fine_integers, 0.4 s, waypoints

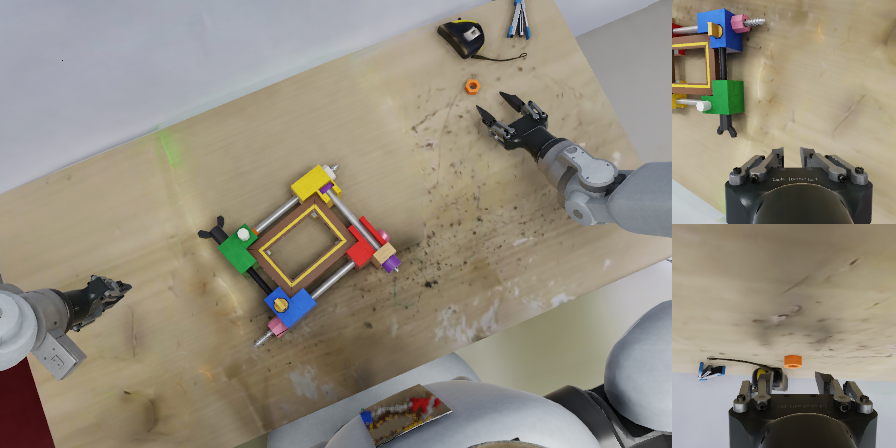R 481 -435 38, 86 10 -50, -11 99 0, 51. L 409 301 137, 15 -34 -93, -29 88 -37, 20. Camera 145 41 1239, 20 -9 -98, -42 -91 0
48088,-43539,3838,-1225,20865,646,5082,40873,30056,13739,-4784,29600,-5649,1989

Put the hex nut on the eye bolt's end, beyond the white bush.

52207,-43352,1473,-1210,20868,660,5154,40867,30047,13721,-4788,29609,-5643,2005
